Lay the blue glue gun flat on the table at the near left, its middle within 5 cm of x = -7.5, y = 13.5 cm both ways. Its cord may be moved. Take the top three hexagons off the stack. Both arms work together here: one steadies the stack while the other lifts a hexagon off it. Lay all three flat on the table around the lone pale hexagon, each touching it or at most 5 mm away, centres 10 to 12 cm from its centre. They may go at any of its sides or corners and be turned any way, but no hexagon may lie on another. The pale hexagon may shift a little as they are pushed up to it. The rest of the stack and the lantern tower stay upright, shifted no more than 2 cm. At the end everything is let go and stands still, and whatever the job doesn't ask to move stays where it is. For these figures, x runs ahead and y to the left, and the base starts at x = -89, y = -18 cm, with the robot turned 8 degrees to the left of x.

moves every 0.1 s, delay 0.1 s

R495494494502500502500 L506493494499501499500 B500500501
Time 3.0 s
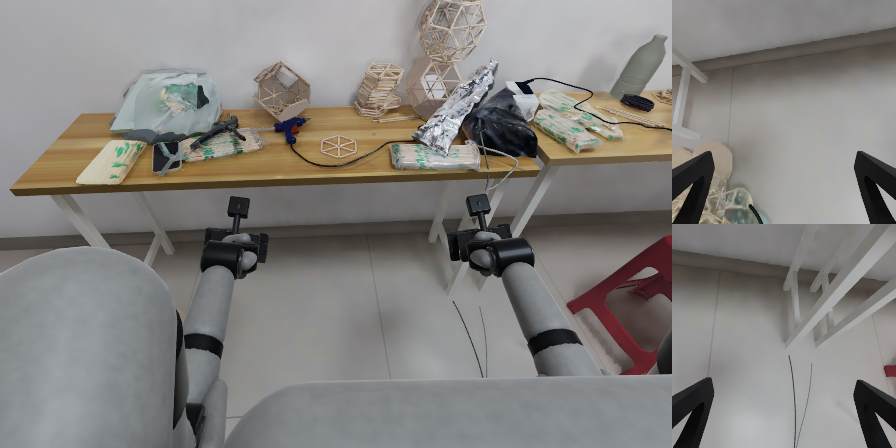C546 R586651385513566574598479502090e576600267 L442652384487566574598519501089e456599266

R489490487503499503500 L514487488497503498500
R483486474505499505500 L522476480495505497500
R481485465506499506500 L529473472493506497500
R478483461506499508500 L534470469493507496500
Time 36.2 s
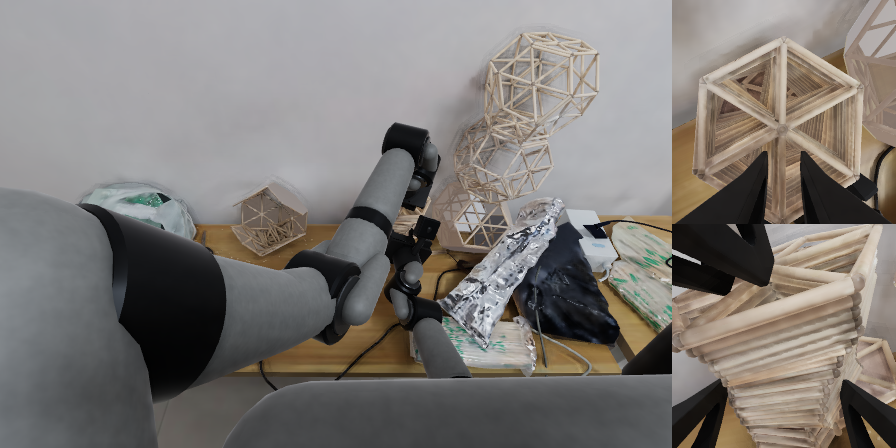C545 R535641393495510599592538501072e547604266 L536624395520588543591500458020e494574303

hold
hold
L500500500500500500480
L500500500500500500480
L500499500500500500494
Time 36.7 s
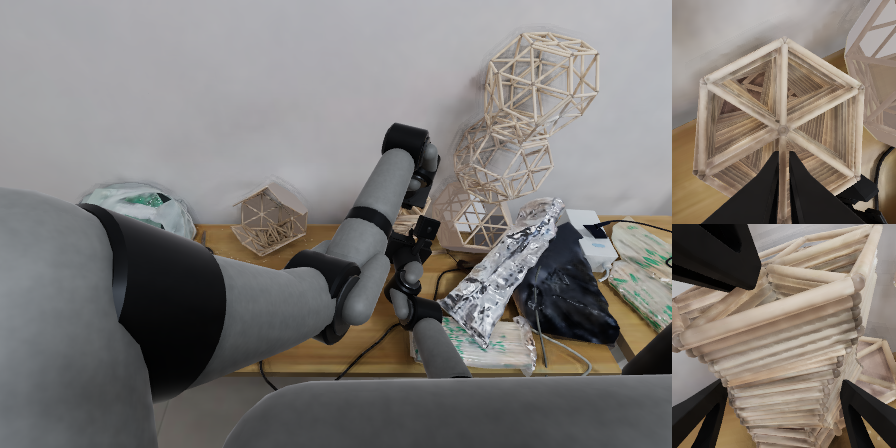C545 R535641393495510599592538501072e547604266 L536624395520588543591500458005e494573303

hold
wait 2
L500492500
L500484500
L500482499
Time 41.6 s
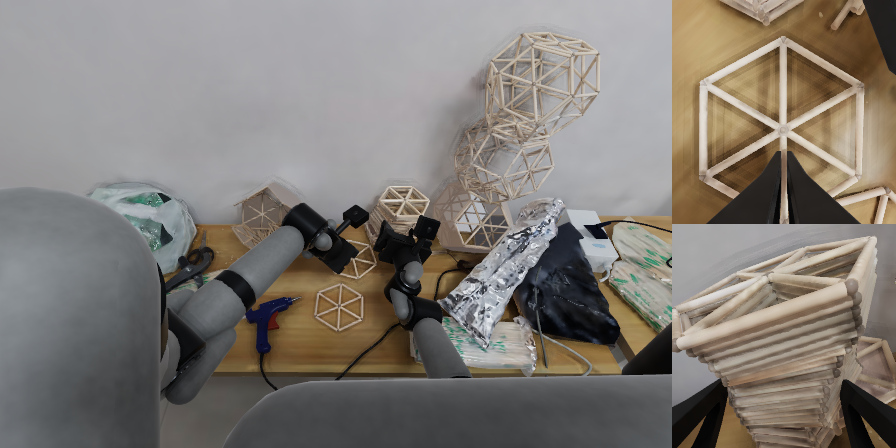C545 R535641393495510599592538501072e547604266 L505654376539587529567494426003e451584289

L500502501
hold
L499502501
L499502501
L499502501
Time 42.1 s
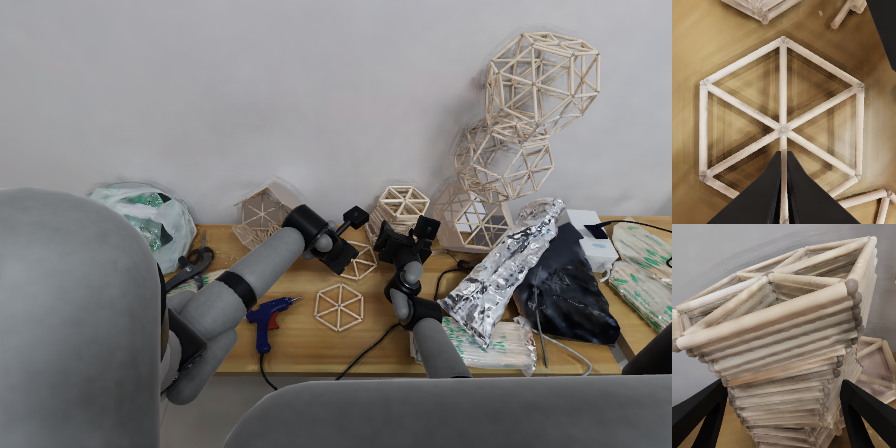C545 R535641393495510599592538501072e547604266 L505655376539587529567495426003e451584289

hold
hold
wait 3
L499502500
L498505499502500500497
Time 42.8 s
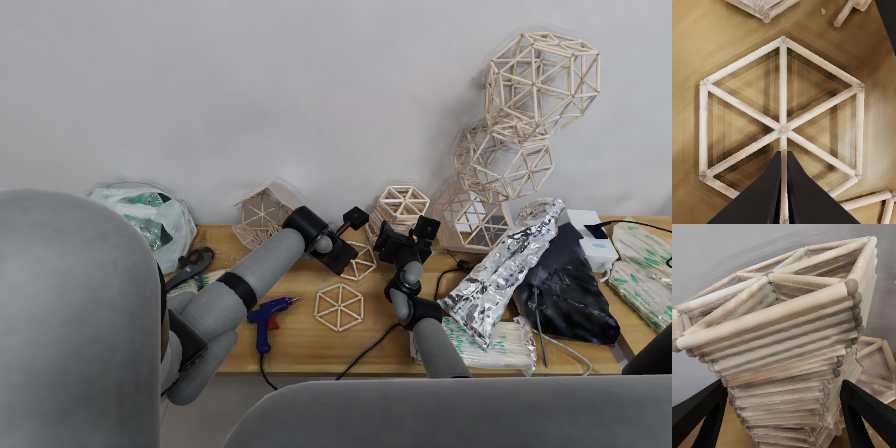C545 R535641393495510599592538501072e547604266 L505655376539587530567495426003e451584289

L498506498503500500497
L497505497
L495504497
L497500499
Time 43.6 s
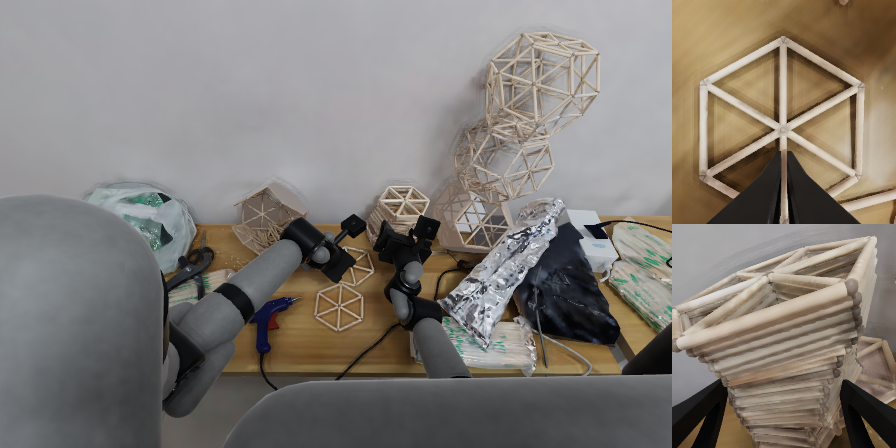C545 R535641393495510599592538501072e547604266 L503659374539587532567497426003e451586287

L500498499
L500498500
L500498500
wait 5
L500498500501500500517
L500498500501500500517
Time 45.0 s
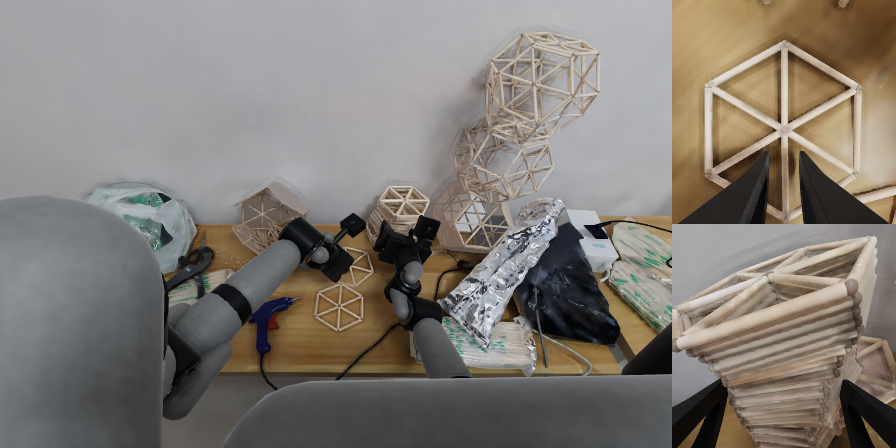C545 R535641393495510599592538501072e547604266 L503657374539586533567498426019e450585287

L509466506500498500500
L514458513501495501500
L521450519501494500500
L525446521501494499500
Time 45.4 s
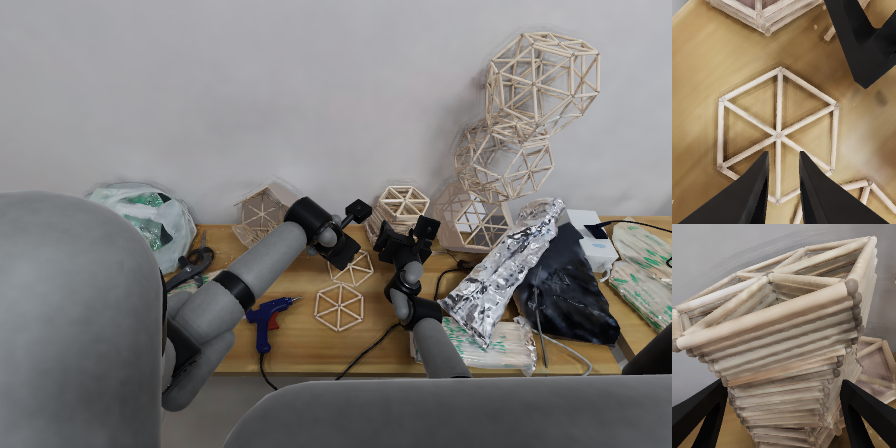C545 R535641393495510599592538501072e547604266 L506646375536587533570498429019e451584289

L527447522501493500500
L531449521501492500500
L535461517500491499500
L532474515500490500500
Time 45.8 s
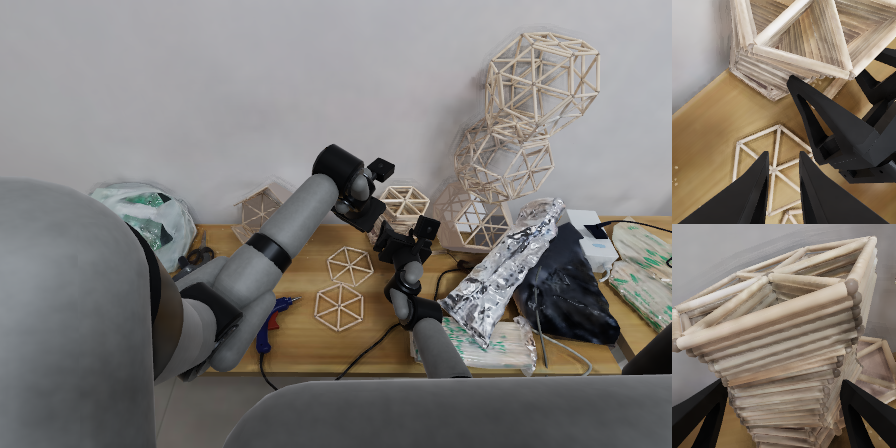C545 R535641393495510599592538501072e547604266 L517626384532587538577499436019e462581297

L529482512499490501500
L519490506499494500500
L518494506499494500500
L514500507499491501500
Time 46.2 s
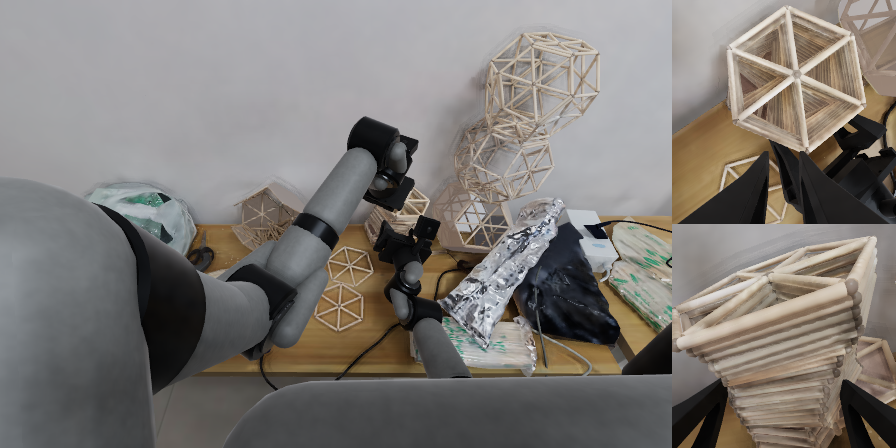C545 R535641393495510599592538501072e547604266 L527619390526587542584500447019e479578301

L519499505499492500500
L518496504499495500500e523491503
L511500505499496500500
L507503506500497500500
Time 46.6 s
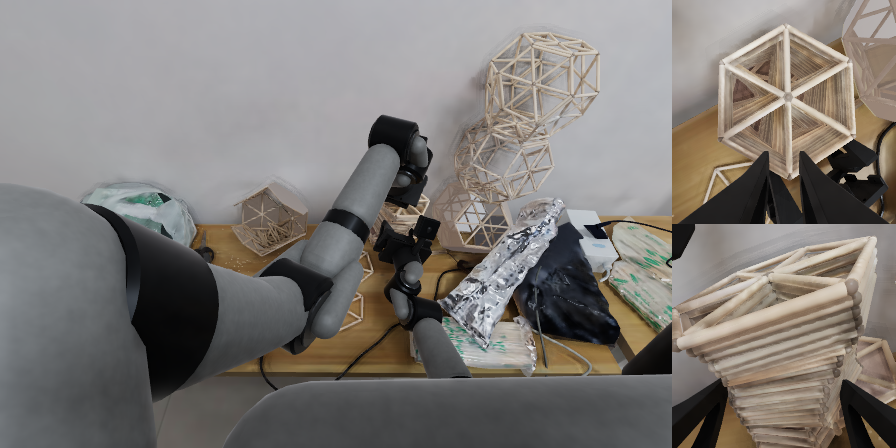C545 R535641393495510599592538501072e547604266 L533619391522588542588500453019e487577302

L506503506
L504500504
L501501504
L500503505
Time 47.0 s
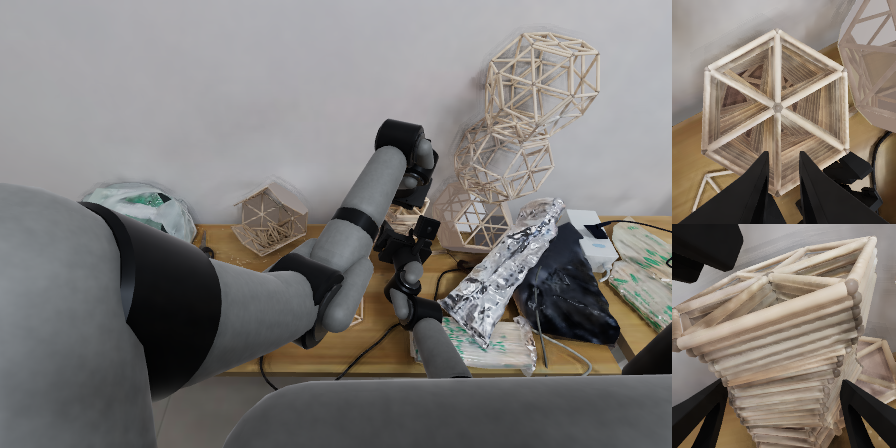C545 R535641393495510599592538501072e547604266 L535621392522588542589500455019e489575303

L500505505
L500503504
L501499503
L501498502e505499499
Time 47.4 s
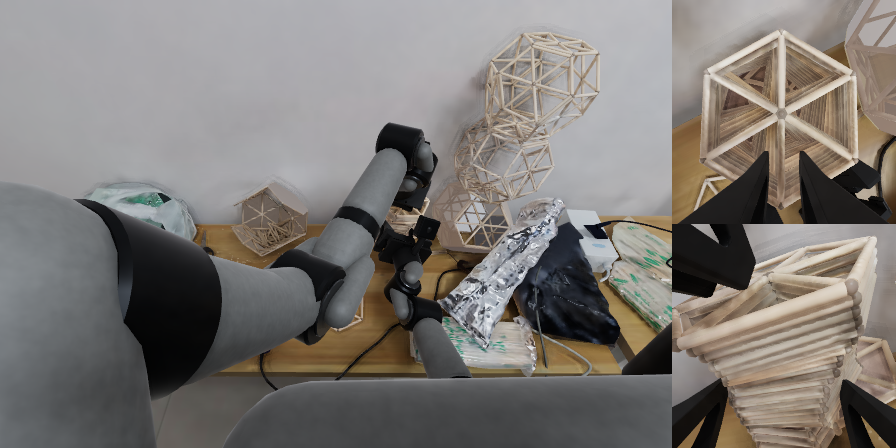C545 R535641393495510599592538501072e547604266 L535623393521588542589500455019e490574303

L500498502e505500499
L501498500
hold
hold
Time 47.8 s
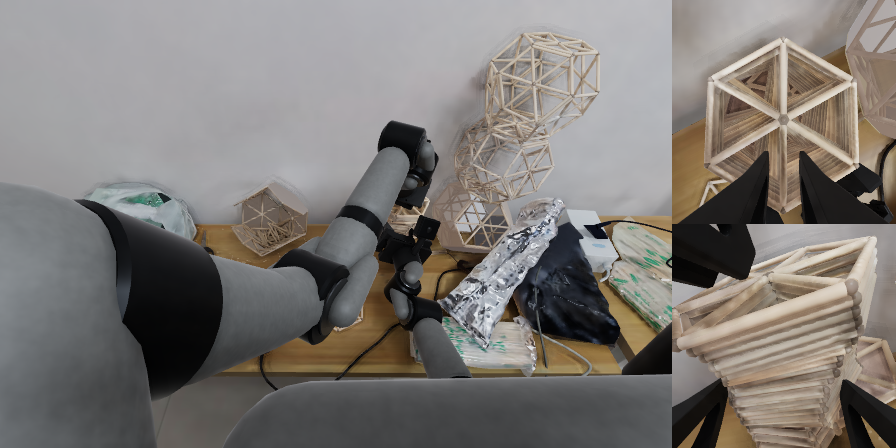C545 R535641393495510599592538501072e547604266 L535623394521588543589501455019e491574303

hold
hold
hold
hold
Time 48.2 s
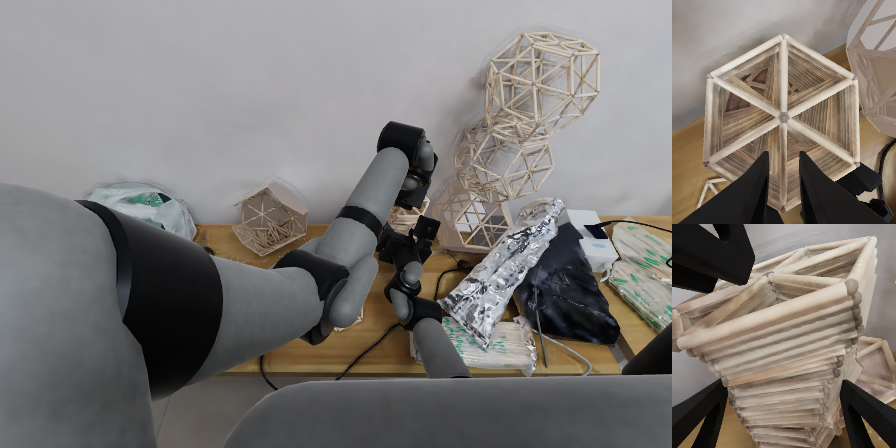C545 R535641393495510599592538501072e547604266 L535623394521588543589501455019e491574303

hold
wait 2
L500502501
L501505502
L501506503
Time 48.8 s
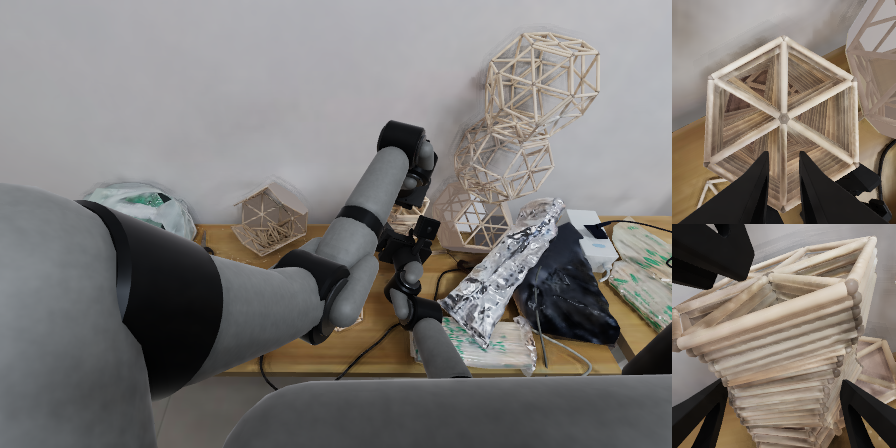C545 R535641393495510599592538501072e547604266 L535623394521588543590500456019e491574303

L501505503
L500503503
L502502504
L502501504
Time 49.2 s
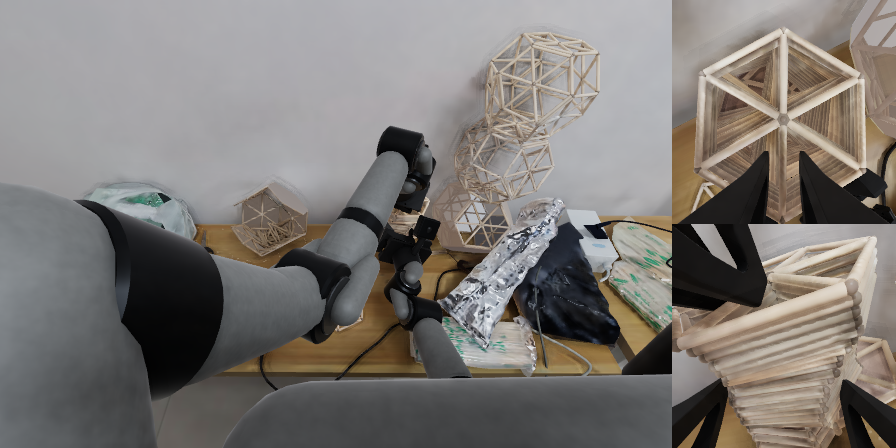C545 R535641393495510599592538501072e547604266 L535626394521588542590500456019e491574303

L501500502
L500498502
L500498503
L500499502
L500498502
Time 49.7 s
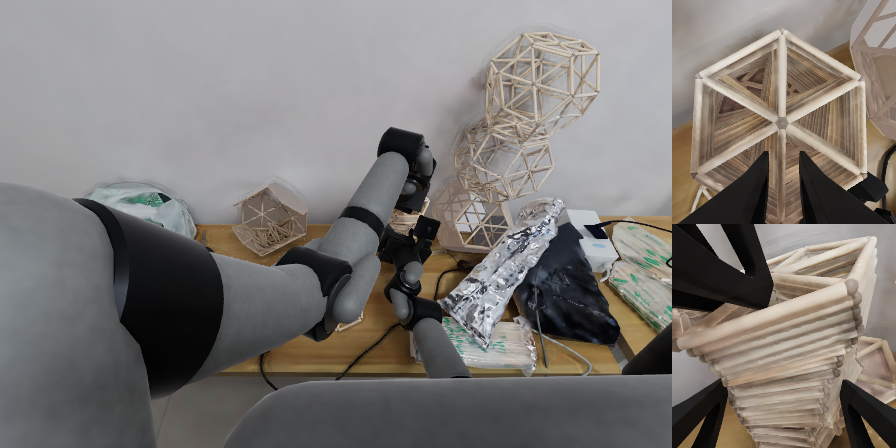C545 R535641393495510599592538501072e547604266 L536626395521588542590500455019e492573304

hold
hold
L500498501
L500497500
L500498500
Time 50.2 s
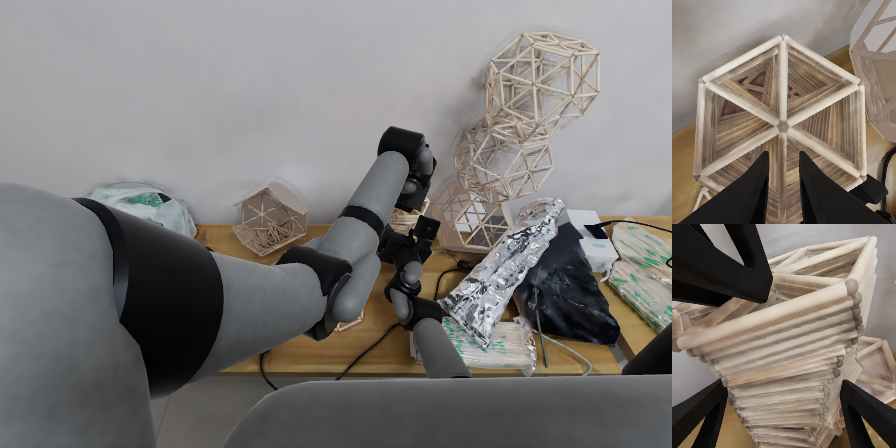C545 R535641393495510599592538501072e547604266 L536626395521588543590500455019e492573304

hold
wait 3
L500499500499500500481
L500499500499500500481
L500499500500500499494
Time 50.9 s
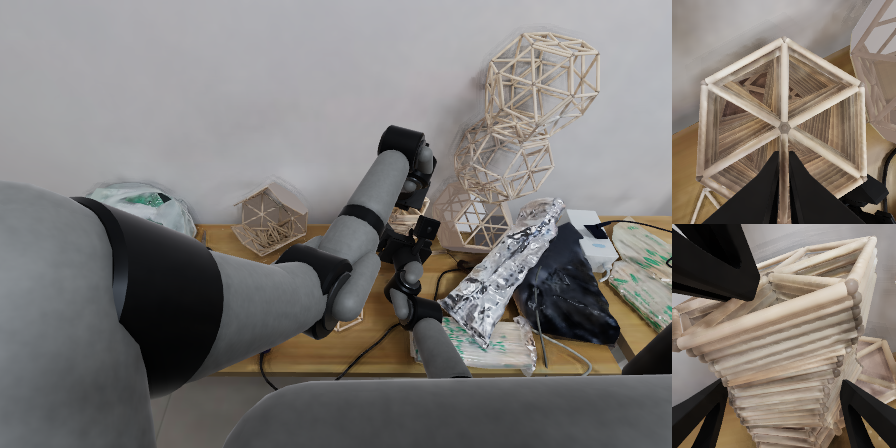C545 R535641393495510599592538501072e547604266 L535625395521588543589500455005e492573304

hold
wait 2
L500492499
L500485499
L501482500
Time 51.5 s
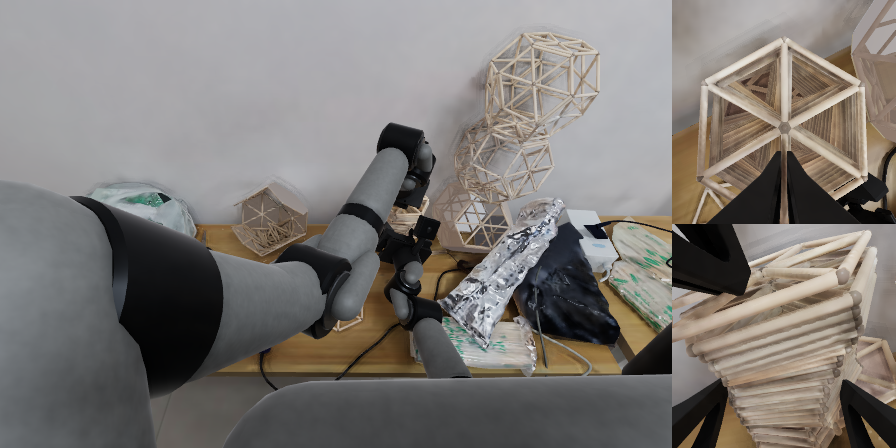C545 R535641393495510599592538501072e547604266 L535623395521588543590500456003e492573304

L501484500
L501490500
L502493501
L502497500
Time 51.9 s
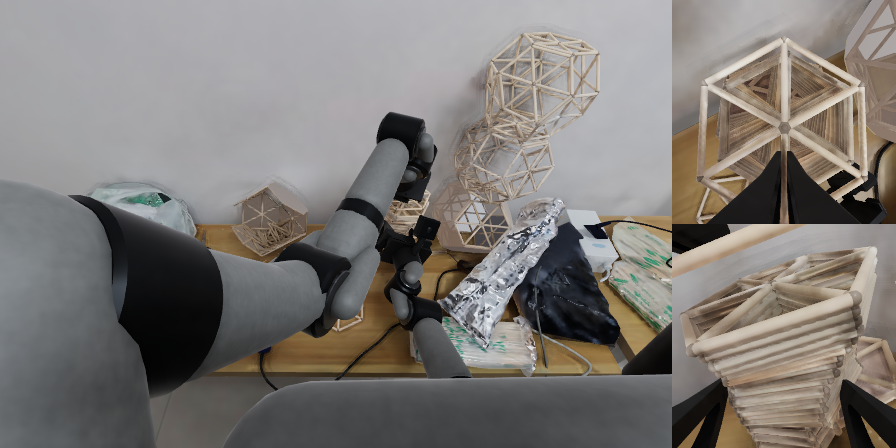C545 R535641393495510599592538501072e547604266 L535620395521588542590499456003e491572304

L502497500
L501497500
L501497500
L501498499
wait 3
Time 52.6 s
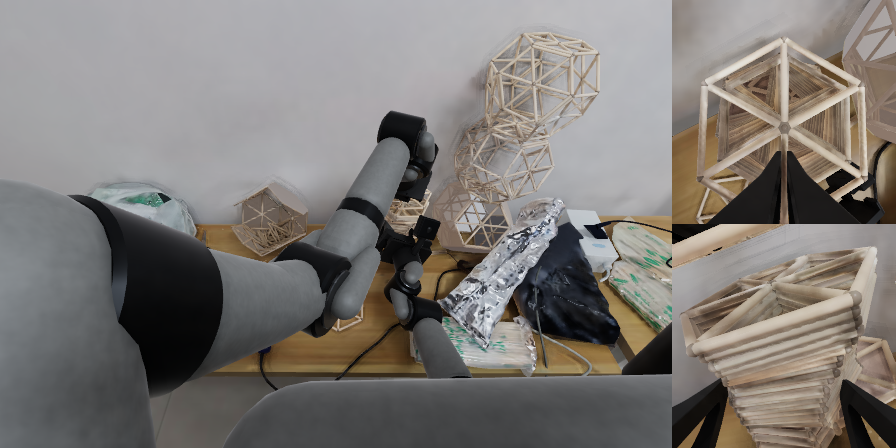C545 R535641393495510599592538501072e547604266 L535620395522588542590499455003e491572304

hold
L490500496500501500497
L480501492
L468505488500502500497
L463511483498503500497
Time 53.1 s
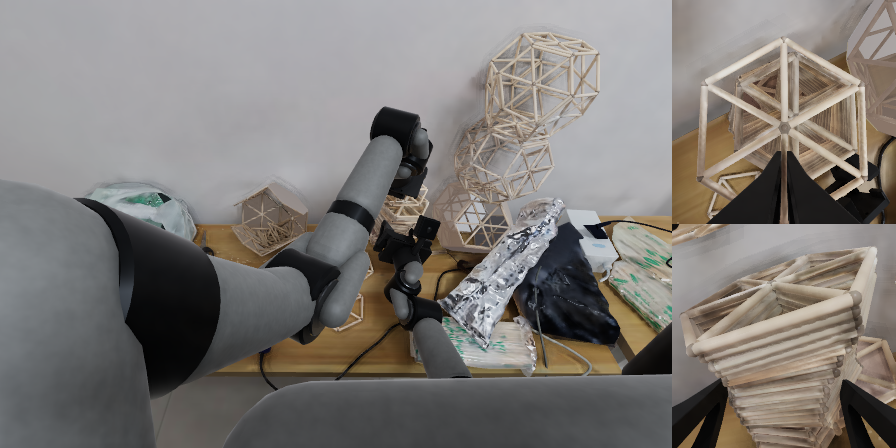C545 R535641393495510599592538501072e547604266 L531617394523587544589500454003e487575303

L463510485
L464507486499502500497
L466507484
L463508484500502500497
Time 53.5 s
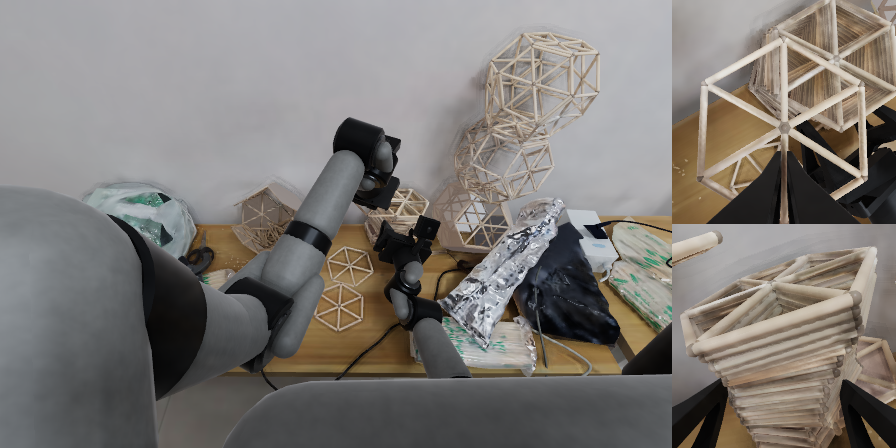C545 R535641393495510599592538501072e547604266 L517619388525587543587499451003e474582298

L477508489
L478513489e474503491
L477515486499502499497e470504487
L465519486
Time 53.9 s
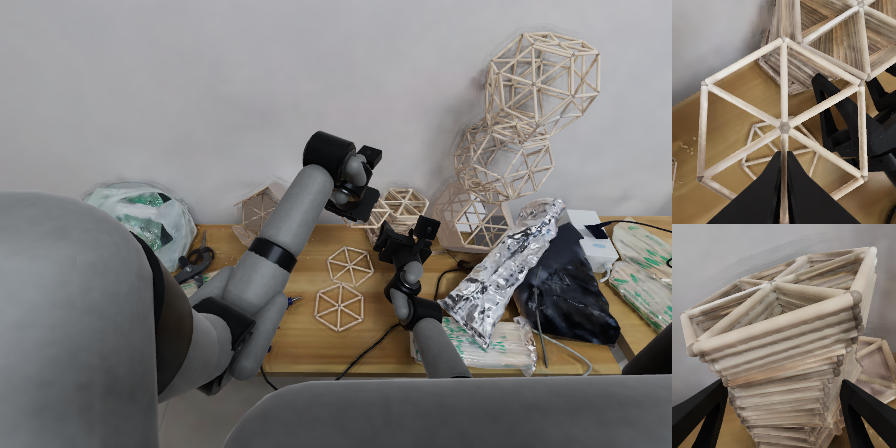C545 R535641393495510599592538501072e547604266 L509622382527587541586498449003e463585293

L478514491
L483516491500500499497
L482519490
L475525486501501499497
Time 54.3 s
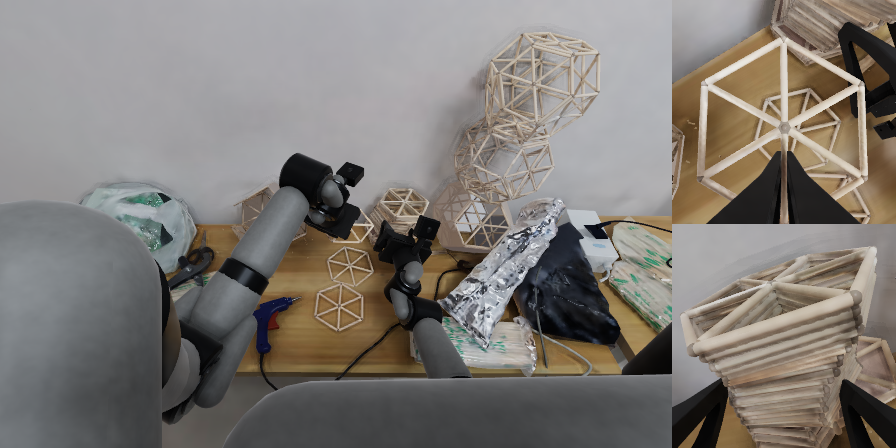C545 R535641393495510599592538501072e547604266 L500628377527587541585499448003e455588287

L483521488e480499488
L484518489e481497489
L480518492
L475525486500501501497
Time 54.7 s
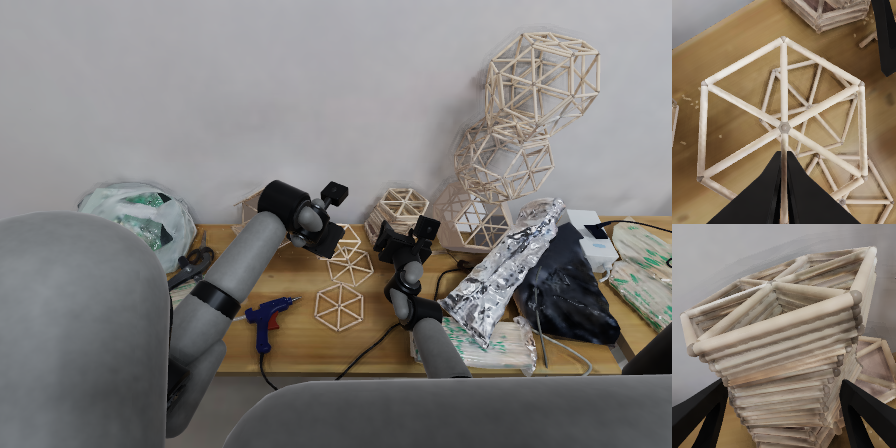C545 R535641393495510599592538501072e547604266 L492637373528586542585499447003e446589280

L483520488
L482517491
L480516494501501498497
L474518493
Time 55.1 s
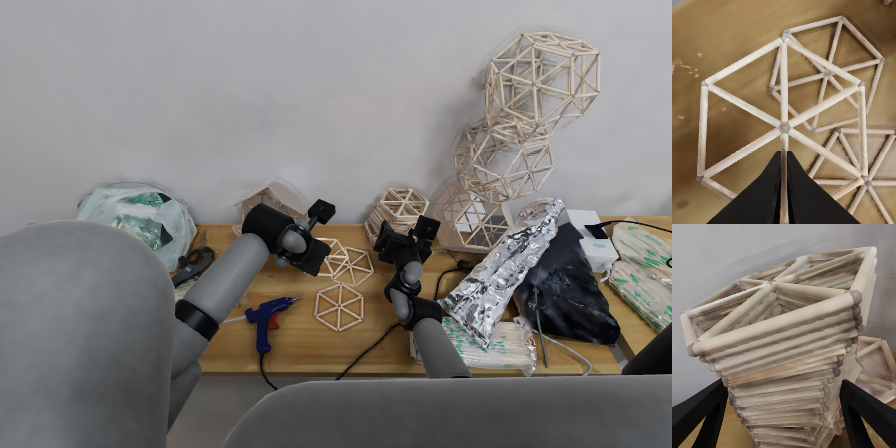C545 R535641393495510599592538501072e547604266 L486644368529587541584498446003e441589276

L480517492
L485512497
L485508502
L482509502
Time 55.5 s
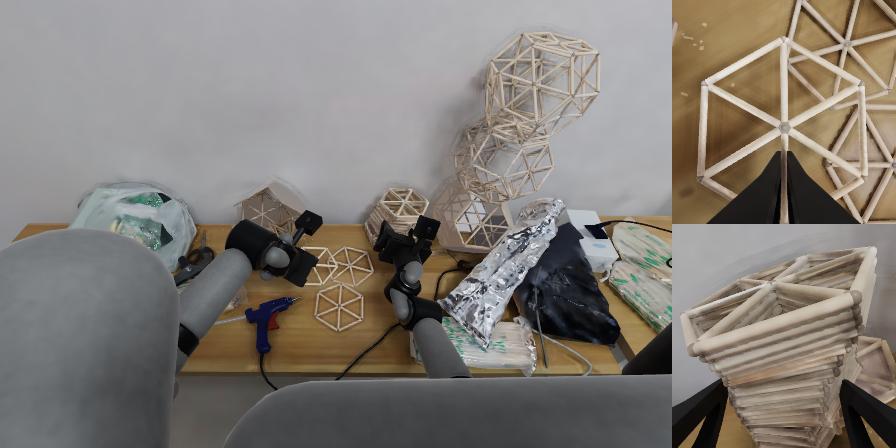C545 R535641393495510599592538501072e547604266 L481649366530586541583497445003e437588272

L485508502
L489506501
L491506502
L494508502
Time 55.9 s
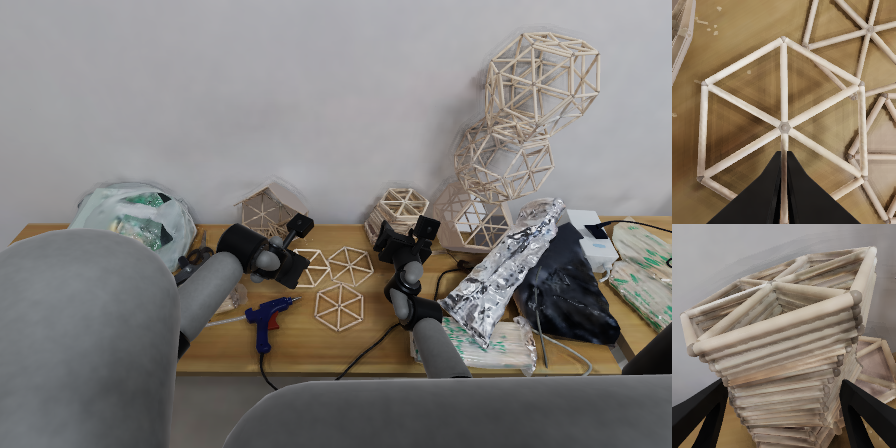C545 R535641393495510599592538501072e547604266 L477651366530586541583497445003e436587271

L494509501
L496508501
L498507501
L499504500
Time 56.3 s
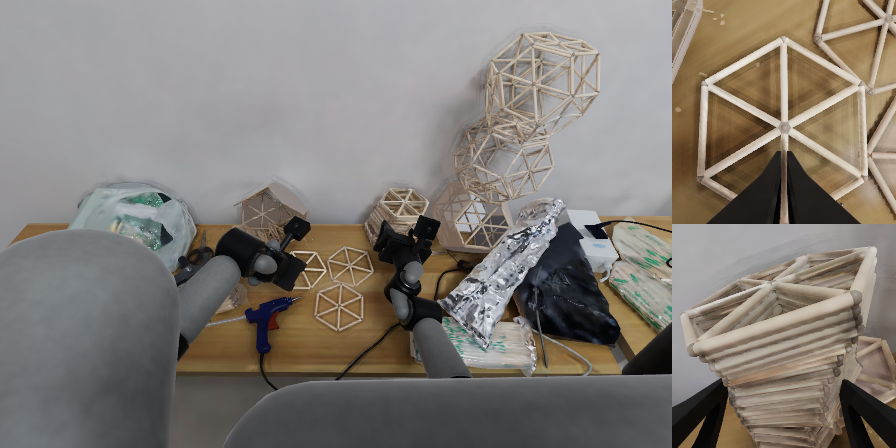C545 R535641393495510599592538501072e547604266 L475655367529586541584498446003e436587271

hold
hold
hold
hold
L501504500502501500497
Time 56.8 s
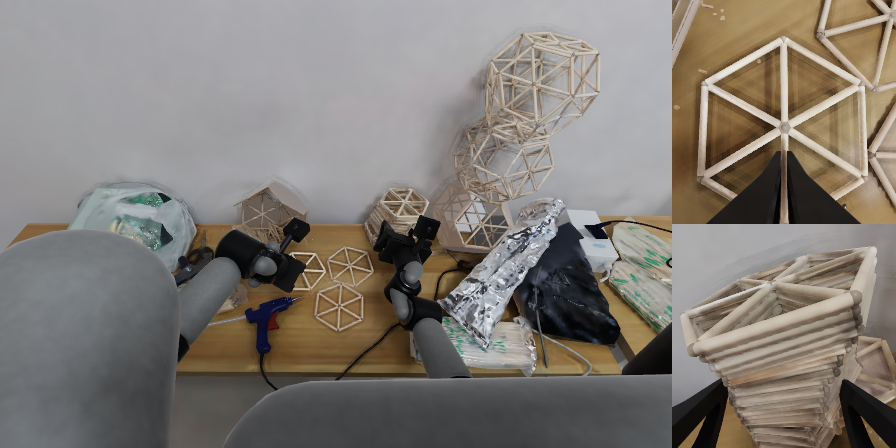C545 R535641393495510599592538501072e547604266 L475655366529586541584498446004e436588271

L501507499
L500508496500500501497
L501507496501500502497
L502506497
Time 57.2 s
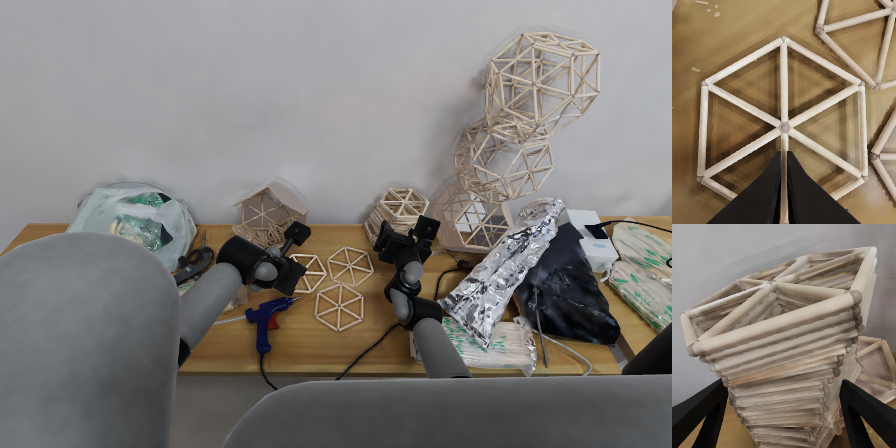C545 R535641393495510599592538501072e547604266 L475657366529586542583499445004e436588270

L501505497
L501503498
L500502499
L501502499
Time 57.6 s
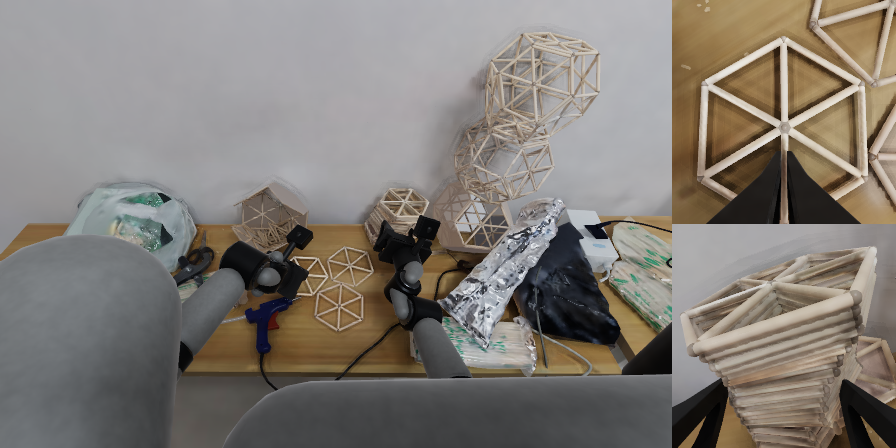C545 R535641393495510599592538501072e547604266 L476658365529586543583500445004e437589269

L501502499
L500502499
hold
hold
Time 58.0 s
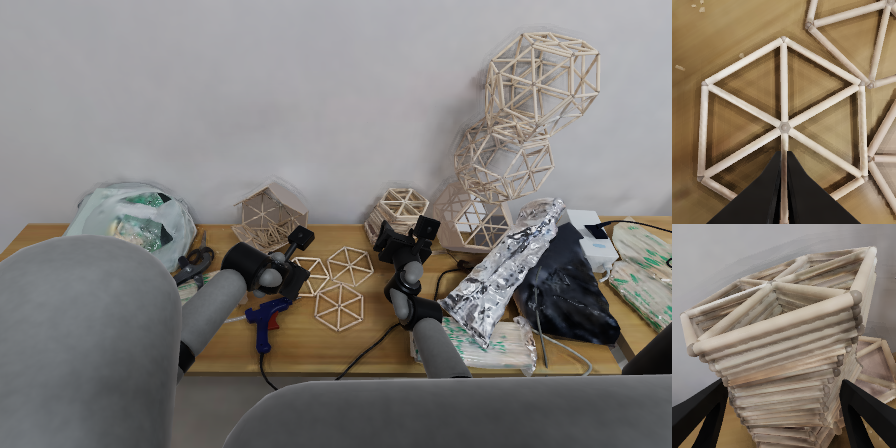C545 R535641393495510599592538501072e547604266 L477659365529586543583500445004e437589269

hold
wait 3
L500498500501500500517
L500497500501500500517
L500497500500500500513
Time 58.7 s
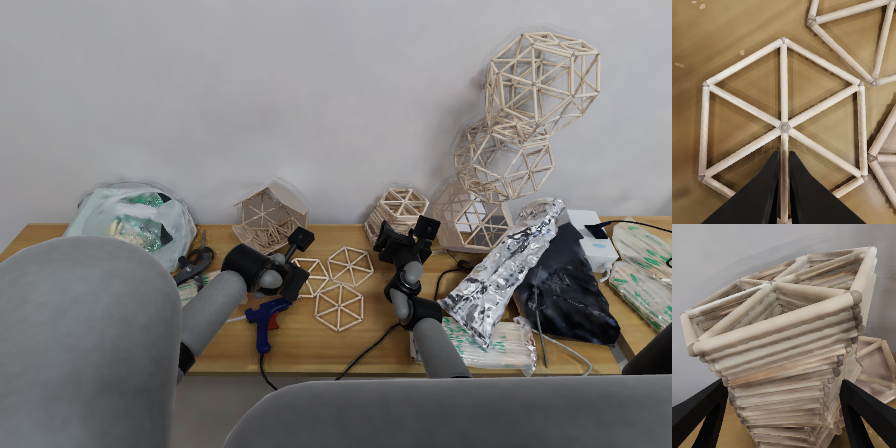C545 R535641393495510599592538501072e547604266 L476660365528586543584500445018e437589269

L499496500
L501485502
L503474503
L518467510500499500500
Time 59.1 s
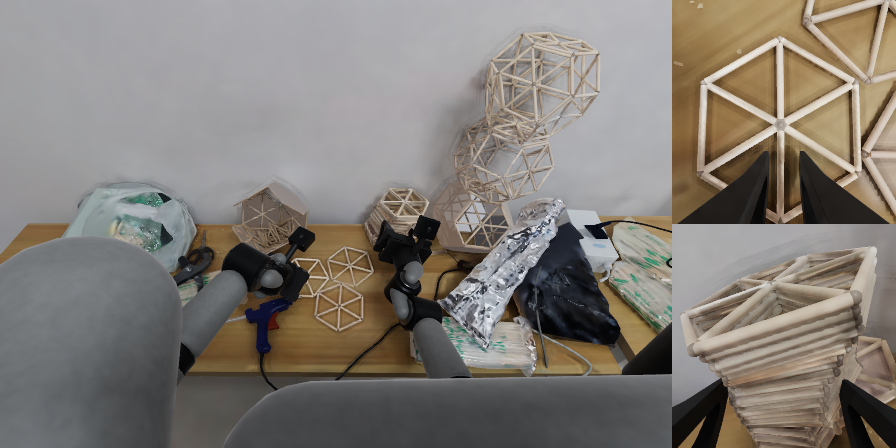C545 R535641393495510599592538501072e547604266 L477657364528586543583500445019e438589270

L530464520
L544459526501499499500
L549459525501499498500
L546461524500498499500
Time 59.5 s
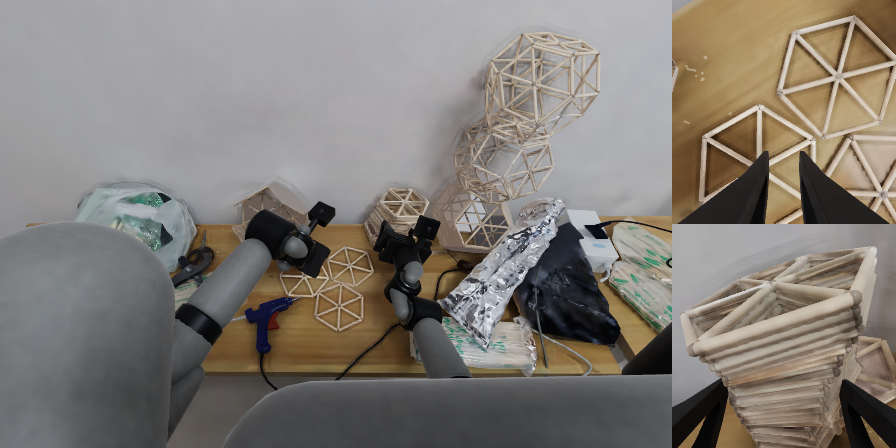C545 R535641393495510599592538501072e547604266 L491642373526586544585501447019e446589279

L546464523
L542468521500499499500
L534473517500498500500
L529479514
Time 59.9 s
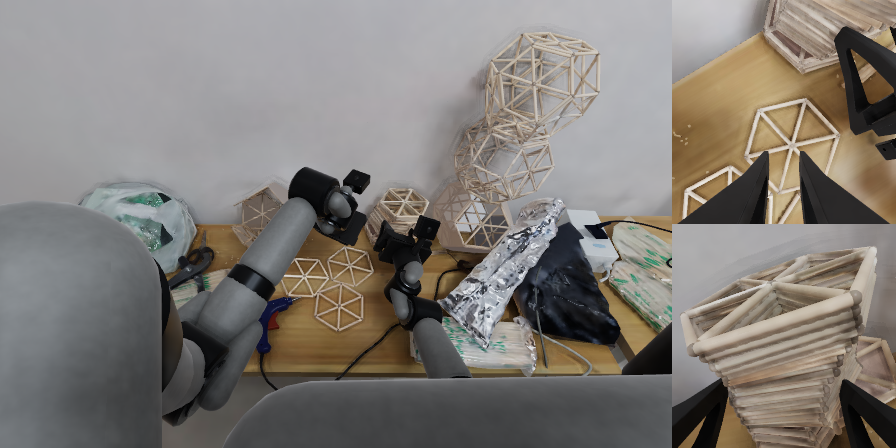C545 R535641393495510599592538501072e547604266 L506632380526586544586500449019e458588289

L521486509
L522484510499499500500
L523485512498497501500
L531480514499497500500
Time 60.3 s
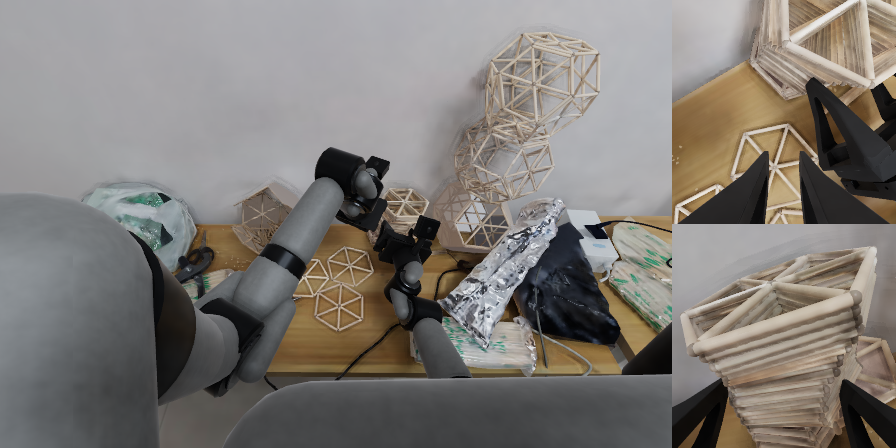C545 R535641393495510599592538501072e547604266 L515627384524587542587500450019e468585295

L522480512
L521487509500498500500
L519493509499497501500
L522492509
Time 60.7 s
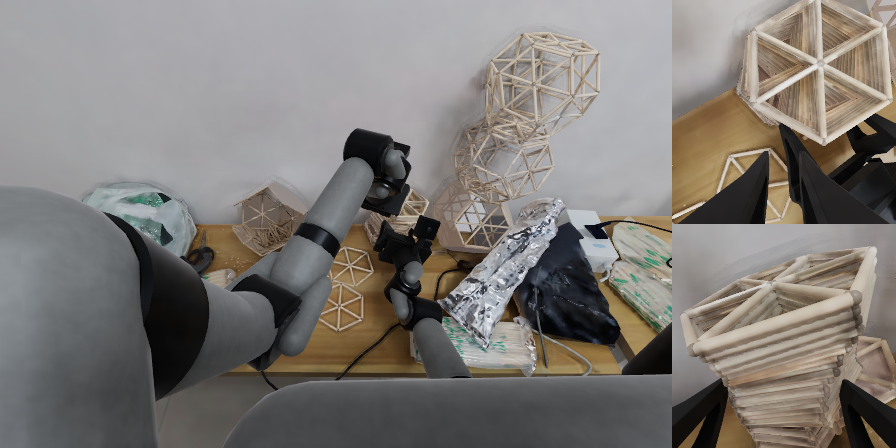C545 R535641393495510599592538501072e547604266 L525623388522588543588501453019e478581300

L519488510500498499500
L509491508
L508497505
L506501506e512496500
